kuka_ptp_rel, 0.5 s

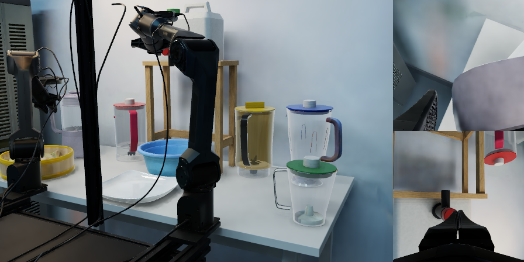R joints 62 85 -95 -52 54 53, 307 9 436, 87 35 -34, -37 93 0, 0. L joints 50 105 -82 -40 40 50, 380 605 202, 67 22 -71, 36 -93 6, 31. Camera -817 -725 421, 87 46 -18, 47 -88 -1

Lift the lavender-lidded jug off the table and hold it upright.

L: PTP_REL {A1 -0.37, A2 0.20, A3 -0.17, A4 -0.20, A5 -0.25, A6 0.97}
L: GRIP(0.0)
